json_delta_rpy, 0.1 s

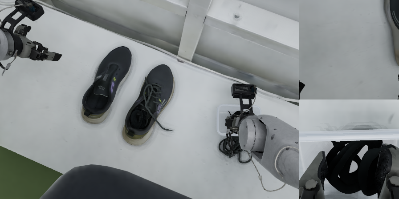R 484 -177 13, 32 13 -94, 37 -93 0, 56. L 406 432 182, 48 -16 -86, -17 -98 9, 111. Camera 195 3 1022, 22 10 -97, 42 -91 0

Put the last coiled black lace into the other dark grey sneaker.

{"right": {"grip": 0.42}, "left": {"grip": 0.93}}
